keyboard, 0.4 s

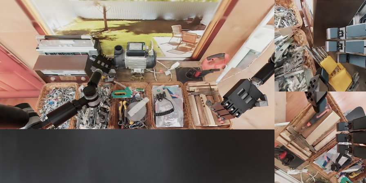R 480 663 247, 7 92 38, 99 -12 9, 60, tips -113 -58 135, -121 -126 136, -96 -146 136, -73 -166 129. L -231 779 515, -43 88 -23, -48 0 88, 17, tips -110 68 130, -110 112 118, -67 108 120, -45 126 114. Base. Head 0 63. Camera 864, 1 89 45, 100 -1 0

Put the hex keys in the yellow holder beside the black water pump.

R> x1 L> a2 f10 w5 x1
